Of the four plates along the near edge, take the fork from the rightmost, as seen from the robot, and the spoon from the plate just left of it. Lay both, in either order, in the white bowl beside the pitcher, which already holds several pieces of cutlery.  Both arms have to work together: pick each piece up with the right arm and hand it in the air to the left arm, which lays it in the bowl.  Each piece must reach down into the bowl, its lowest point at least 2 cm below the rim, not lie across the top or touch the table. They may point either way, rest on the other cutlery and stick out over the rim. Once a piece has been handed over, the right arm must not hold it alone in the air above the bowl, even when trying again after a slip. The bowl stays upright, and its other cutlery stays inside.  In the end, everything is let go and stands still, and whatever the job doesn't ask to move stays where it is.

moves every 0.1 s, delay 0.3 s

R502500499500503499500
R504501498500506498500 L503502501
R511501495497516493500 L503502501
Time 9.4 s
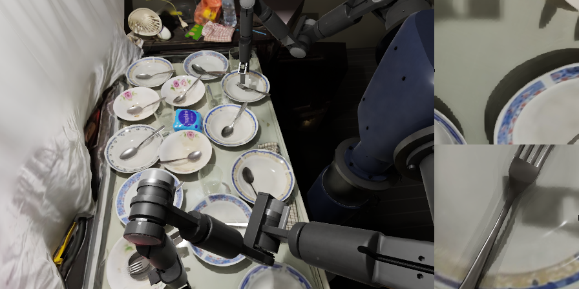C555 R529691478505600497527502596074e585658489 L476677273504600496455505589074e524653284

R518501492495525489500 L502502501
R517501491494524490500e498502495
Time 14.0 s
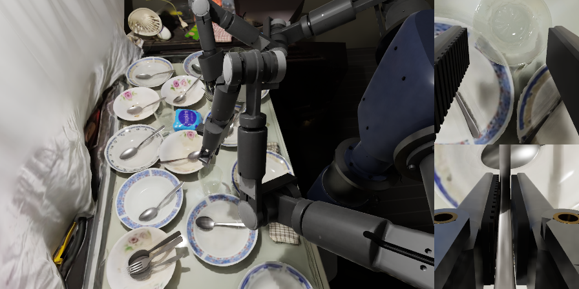C555 R500671415518596479577499564006e551632448 L494655351485599509554501584042e520638303

R485497466 L507500531501512501500e488482498
R494498481500500500494 L502499515501505501500e487485493
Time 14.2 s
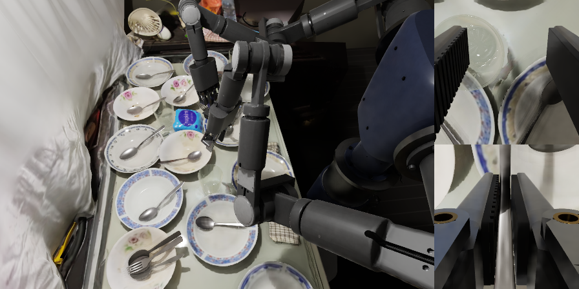C555 R494671403518596478578500563006e548626440 L497655363485598513567501574042e518635303

R498498493e498491501 L499499504
R500499498e498495505 L498499499
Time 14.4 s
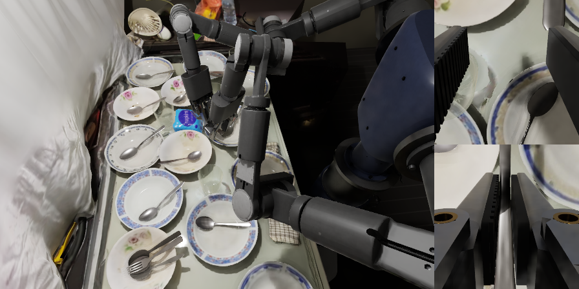C555 R490672394518596478578500562006e546620434 L499655373486597517577499564042e517631304

R499500503
hold
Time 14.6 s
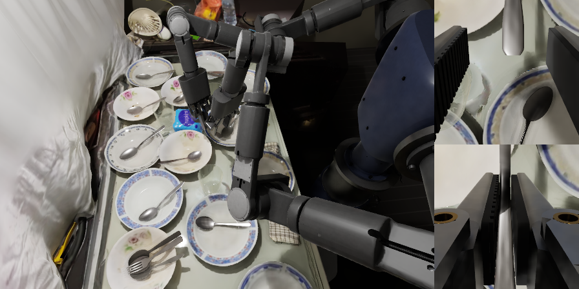C555 R489671391517596478578500562006e546618432 L500655376486597518579500562042e515629303

hold
hold
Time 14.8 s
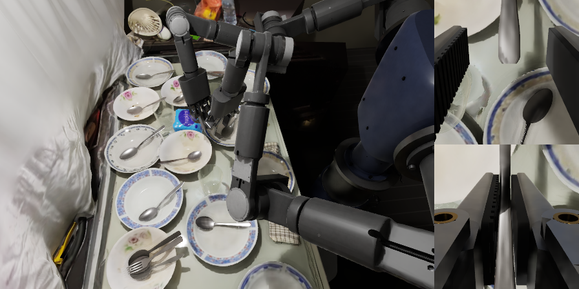C555 R489671390517596478578500562006e545617433 L499655376486597518579500562042e514628303

L500503501
L500505501
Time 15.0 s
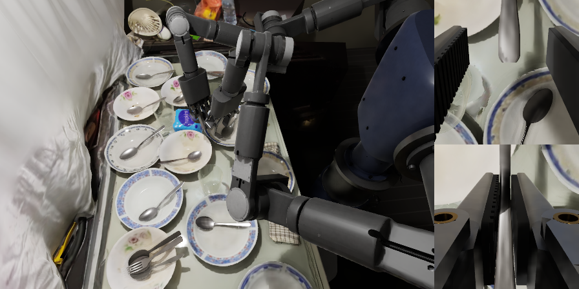C555 R488671391517596478578500562006e545617433 L499655376486597518579500562042e514628303

L499514502500500501490e491499487
L498523503500500501490e490502483
L494526500499500501493
L495526503
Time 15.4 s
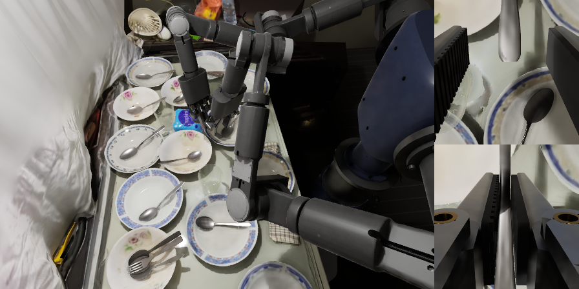C555 R488671391517596478578500562006e545617433 L500657376486597518579500562041e514628302

L498518502
L499509500
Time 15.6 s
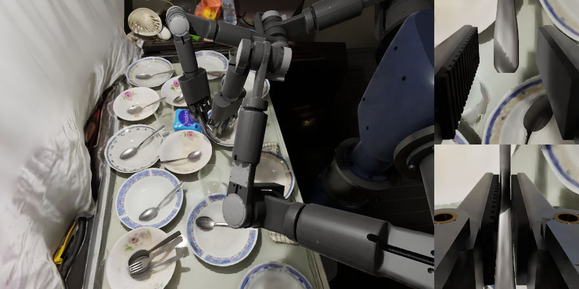C555 R488671391517596478578500562006e545617433 L499661377485597518579501562031e512629299

L499504500500500500469
L500502500500500500469e495497495
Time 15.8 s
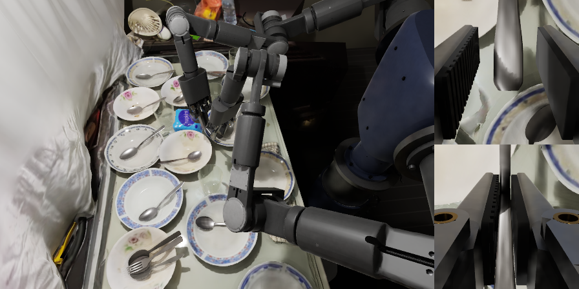C555 R488671391517596478578500562006e545617433 L498666378485597518579501562031e512631298

L500501500500500500481e495496495
L498500498500500500487
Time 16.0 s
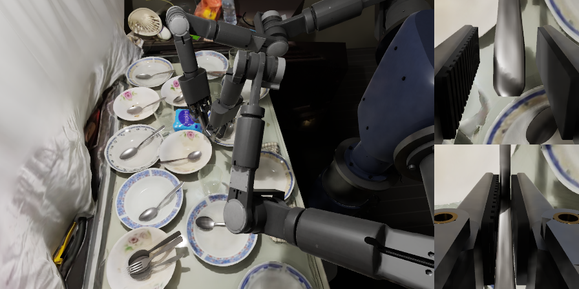C555 R488671391517596478578500562006e545617433 L498668378485597518579501562026e513632297

L500500500500500500487
L500501500500500500487
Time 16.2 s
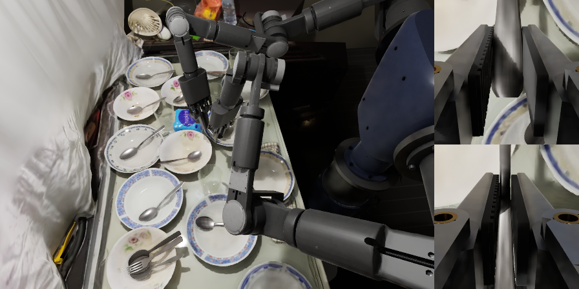C555 R488671391517596478578500562006e545617433 L498668378485597518579500562015e512631296

hold
R500500500500500500540
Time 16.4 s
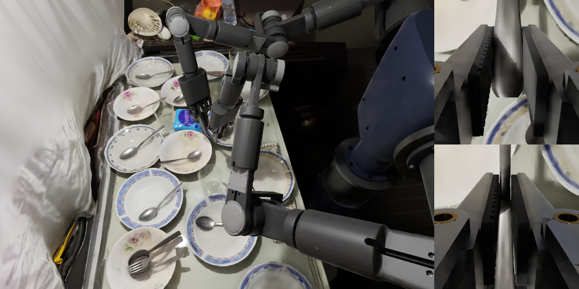C555 R488671391517596478579500562006e545617433 L498668378485597519579500562015e512631296

R500499500500500500540
R499494502500500499540
R498488503500500500540
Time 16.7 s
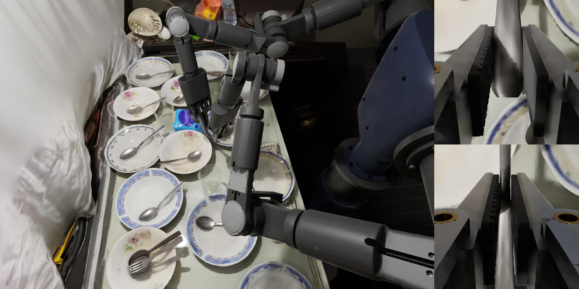C555 R488671391517596478579500562009e545617433 L498668378485597519579500562015e512631296

R497485503500500500529 L499500498500499500490
R497486503500500500518e496486508 L498500497500497500490
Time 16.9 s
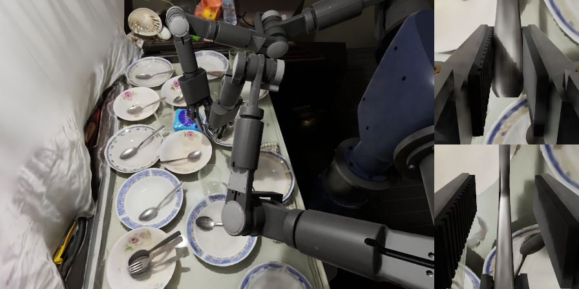C555 R488671391517596478579500562032e545617433 L498668378485597519579500562015e512631296

R503491506500499500506e499497512 L490500485499487500490
R508498512501498501500 L483500473499477499490
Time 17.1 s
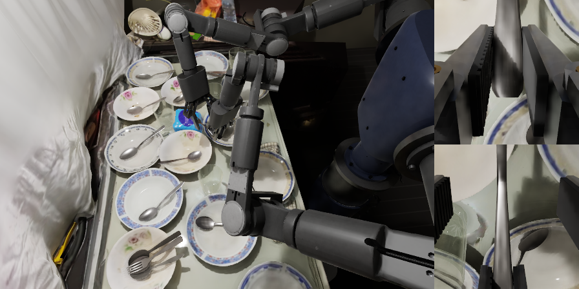C555 R488668391517596478579500562062e544614433 L498668378485597519579500562015e512631296

R515501515500487500500 L478500463499469498490
R520502518500477500500 L474501456499464497490
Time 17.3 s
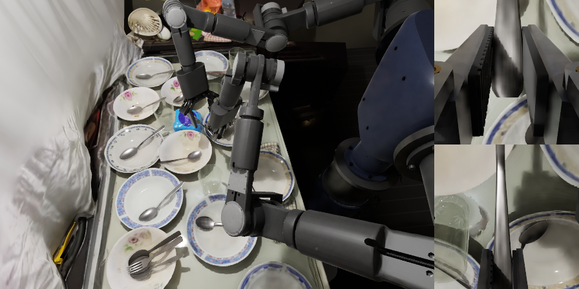C555 R488665391518596477578500562071e544612434 L498668378485597518578500563015e511631296

R521501520501470500500 L472501454499463497490
R521500520501464500500 L472501455499463497490e494502484
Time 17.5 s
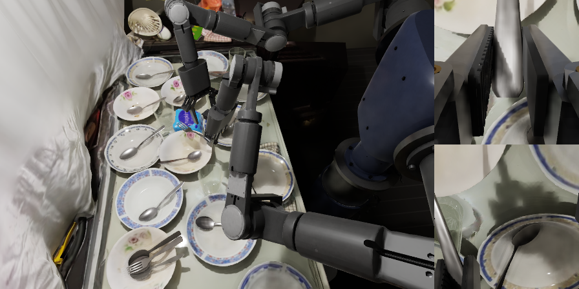C555 R490664394518596479575501567072e544614437 L493668369482597513560500580015e511633294

R522500521501463500500 L472501454500462497490e492500481
R520500521500463500500e501499516 L470500453500462497490
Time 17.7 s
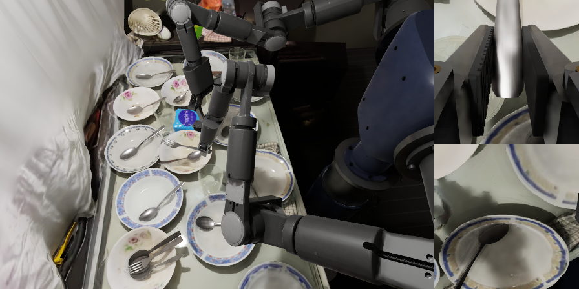C555 R495665398522596483559501580072e544615439 L487668360481598507535500594015e511634291

R519504520500463500500e502502516 L471505454500462497490
R519508521501463501500 L472509455501462497490
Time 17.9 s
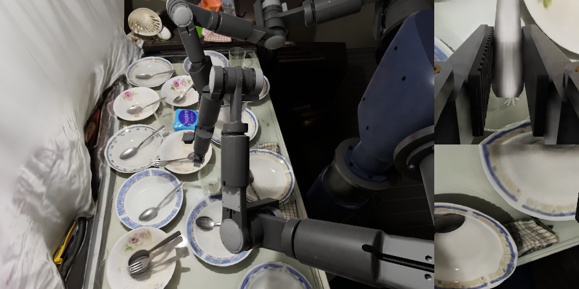C555 R500665402527596490534501594072e544614441 L481668350482598502506499600015e510635288

R514516515501463500500 L472515454502462497490
R509523510501462500500 L472520452502461497490
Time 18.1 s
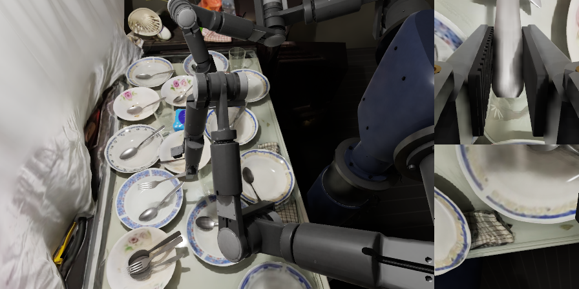C555 R504665406529596497505502600072e545615444 L475668340485599497477499597015e509636284

R504524505501463500500 L475521456501464498490
R502525503501463500500 L476521459501467498490e499506479
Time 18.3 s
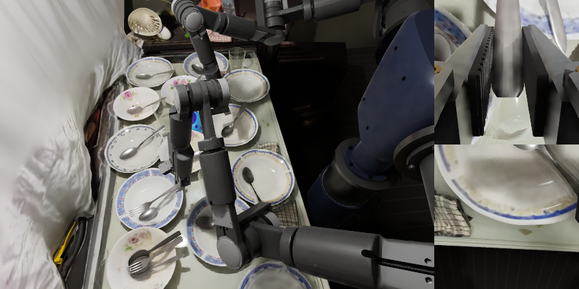C555 R507666409528596503483502599072e545616447 L470670333487599495456499590015e509637282

R501521501501469500500 L484514472501478498490e498503483
R501518501501474500500 L491508482501488499490
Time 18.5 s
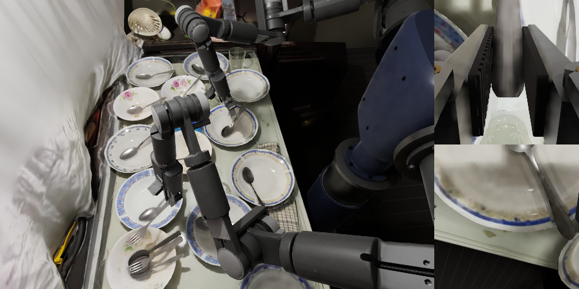C555 R509672412525596513449501586072e546618448 L463675320492599492427499568015e510639277

R500510501500485500500 L497503494501495500490
R501504501500496500500 L500501498
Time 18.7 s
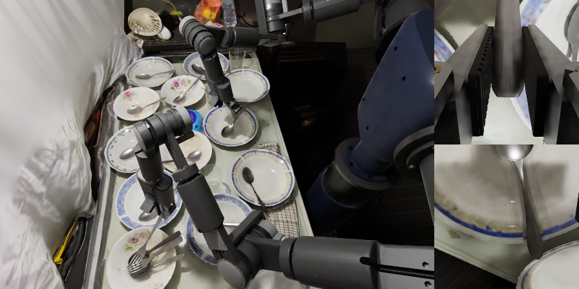C555 R509676412520596520428501569072e546619449 L459678312495600492414500550015e510641273

hold
hold
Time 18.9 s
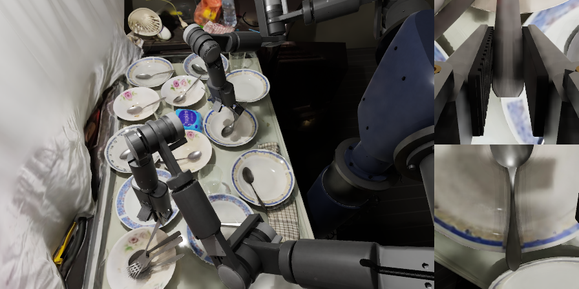C555 R509680412517596523417501556072e547620449 L457680309496600492410500544015e509641272

hold
hold
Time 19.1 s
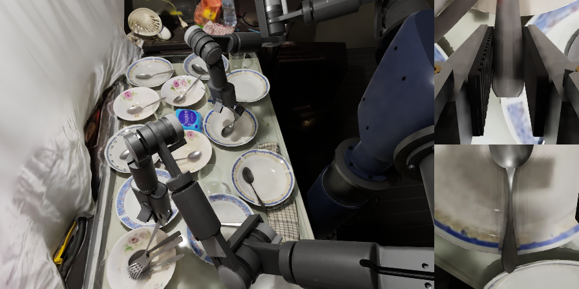C555 R509680412516596523416501554072e547621450 L457680309496600492410500544015e510641271

R501503503500500500460 L500502501
R503506506500500500460 L499503502
R508517517500500500467 L499509505
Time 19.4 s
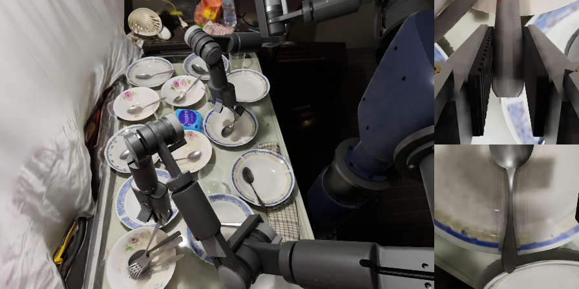C555 R509680412516596523416501554072e547621450 L457680309496600492410500544015e510641271

R513527526501500501486 L499514508499501500490
R515536529 L501518506
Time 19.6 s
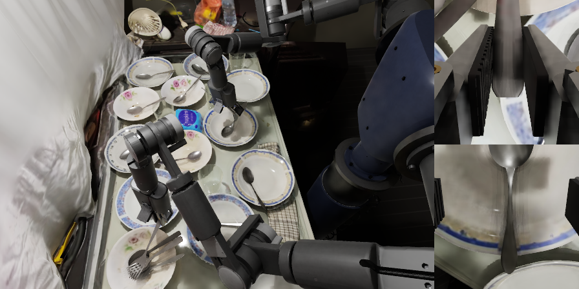C555 R509681413516596523416501554053e547622451 L457680309496600493410500544015e510641271

R515540527 L501519504
R512535519 L501518501
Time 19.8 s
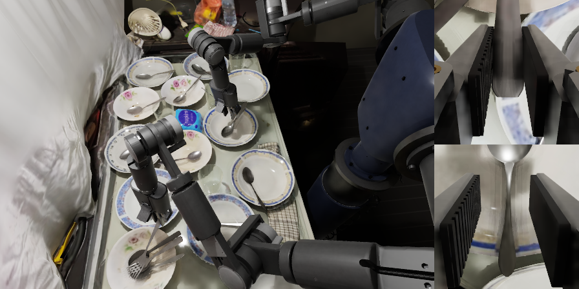C555 R511685416515596523416501553026e549625455 L457682310496600492410499544015e510642272

R508529512 L501517500
R504518507 L501512500
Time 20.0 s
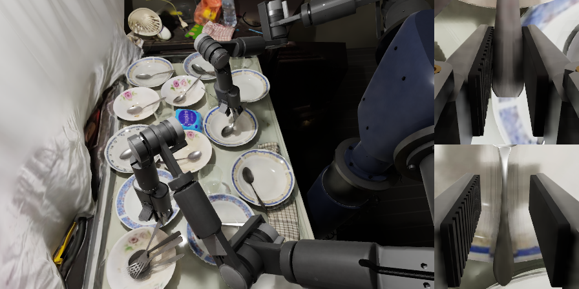C555 R514693422515596524415500553027e552630461 L456686312495600492410500544015e511643272

R503510504 L501506499e498500493
R501505501500500500473 L500502500500500500525e497498494
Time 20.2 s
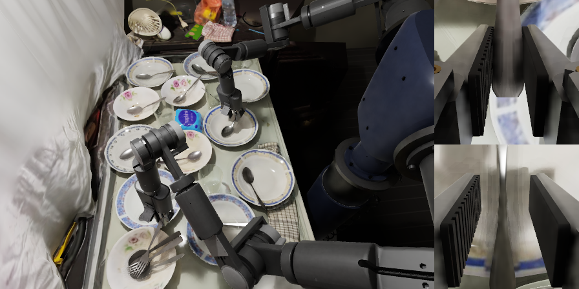C555 R516700426515596524416500554027e555634465 L457690312496600492410500544015e512645272

R501503501500500500473 L499500498499500500525
R500501501500500500483 L500499499500500500521
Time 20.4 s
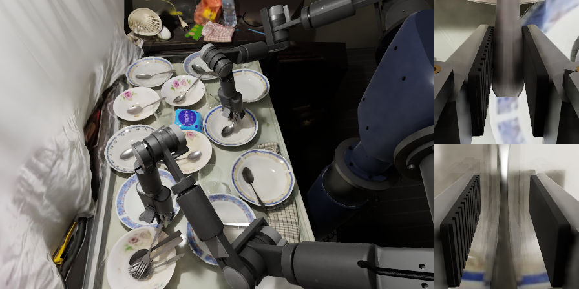C555 R517703427515596524416500554027e556636465 L457692312496600492410500544015e512646271

R500500500500500500494 L500499500500500500506
R500500500500500500494
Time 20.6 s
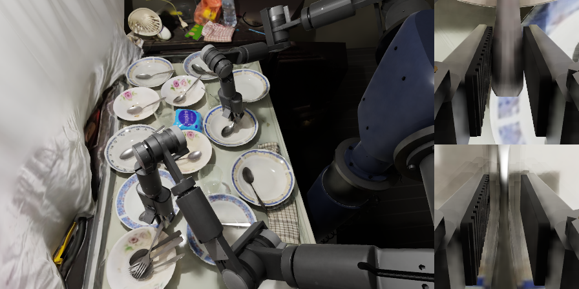C555 R517704427515596524416500554011e557636466 L457692312496600491410500544024e512645270

R500500500500500500494
hold
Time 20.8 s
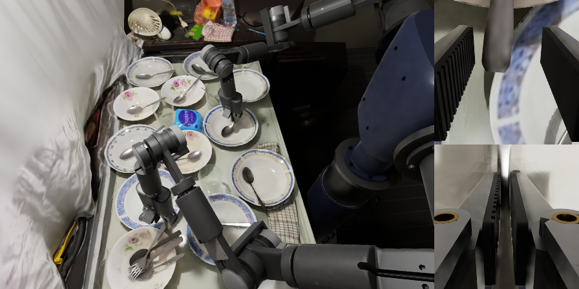C555 R517704427515596524416500554006e557636466 L457692312496600491410500544036e512645270

hold
R500495500 L500496500
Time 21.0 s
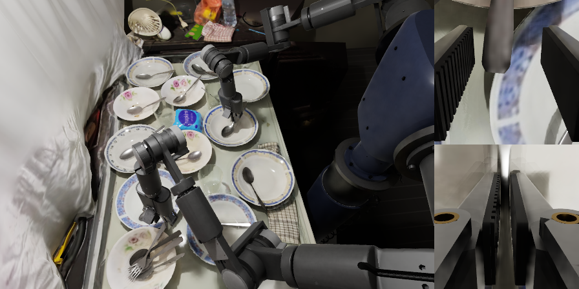C555 R517704427515596524416500554006e557636466 L457692312496600491410500544037e512645270

R500490500 L500491500
R499470500 L500473501
R499452500 L500457501
R495442498500502501494 L502445508500506501500
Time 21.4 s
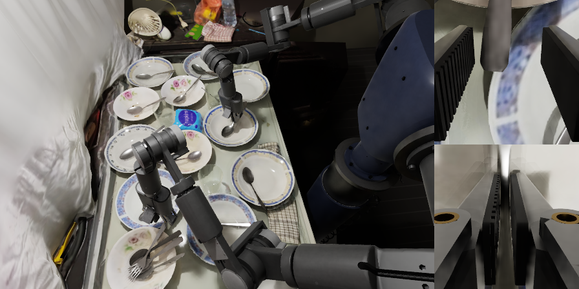C555 R517703427515596524416500554006e557636466 L456691312496600491410500544037e511644270

R495437497500504501494 L505439514500511501500
R488449488500516501494 L514442528500523502508
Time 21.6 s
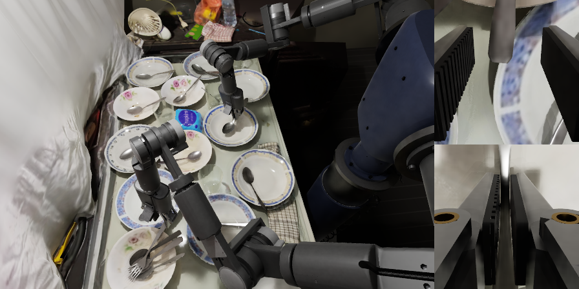C555 R517696427516596524416501554006e555633466 L457685312496600491410501544037e510642271

R483464481500527501494 L523447538499533503508
R481481475499532500494 L526466542499536503506
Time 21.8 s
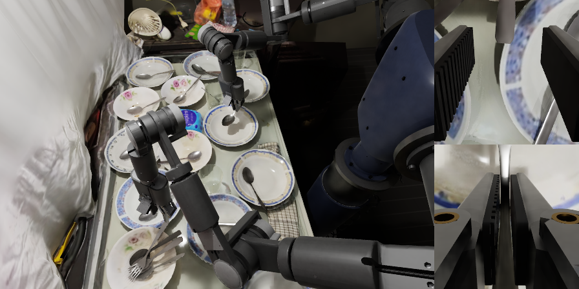C555 R517683427517596524417501556006e552627465 L458673313496600491413501549037e507636274

R479493472499536500494 L527482544499538503500
R480498471499538500494 L529493543499538503500
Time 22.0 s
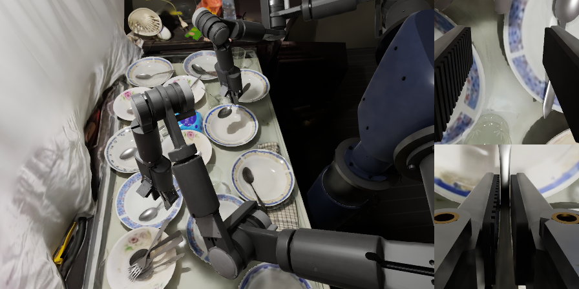C555 R514674424519596521427500568006e549622461 L462662320493599492425500566040e505630278

R481499471499537499494 L529498543499538503500
R480498471499537499494 L530500543500539503500e499492508
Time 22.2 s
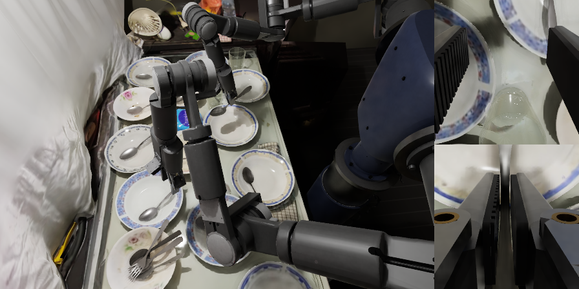C555 R510671420524596516448499585006e547619455 L468656328489599493446500584043e504626283

R480498471499537500494 L530500542500538503500e498490507
R480498471499538500494 L529499541500538503500
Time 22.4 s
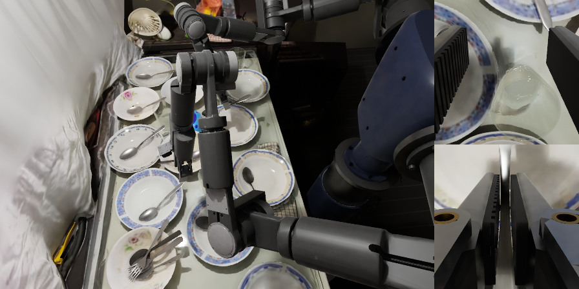C555 R506671414528596508475499597006e545617449 L474654338485599496473500596043e505625286

R480499471499538500494 L530499543500538503500
R480499472499536500494 L529499542501537503500
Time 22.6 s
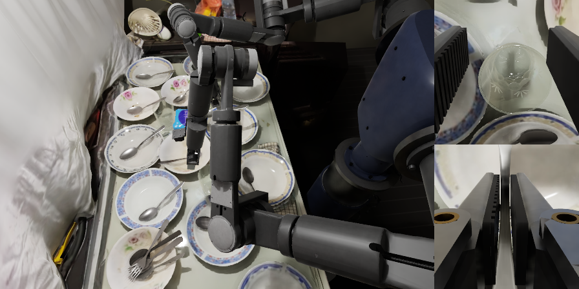C555 R501671408529596500504499600006e545615444 L480655348483599501503500600043e505624288

R481499473499536500494 L529500542501537502500
R485499478499529500494 L524500533501530502500
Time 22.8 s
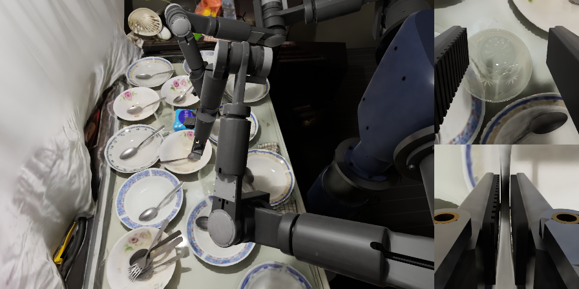C555 R497671402527596491534499594006e544613441 L486655357482598506532500595043e505622290

R489500483499521500494 L518499525501522501500
R494500490499511500494 L510499514501512500500e505502508
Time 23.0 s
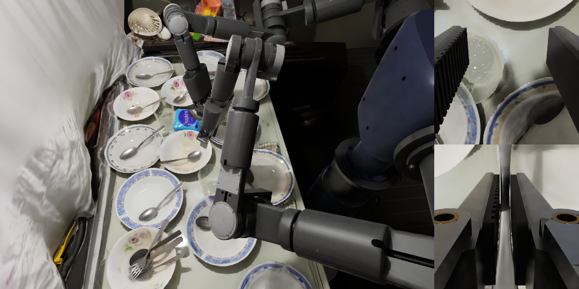C555 R492670397523596484559499581006e544613439 L493655366483598512558500582043e505620292

R499500496 L503500505500504500500e504504505
L502501502
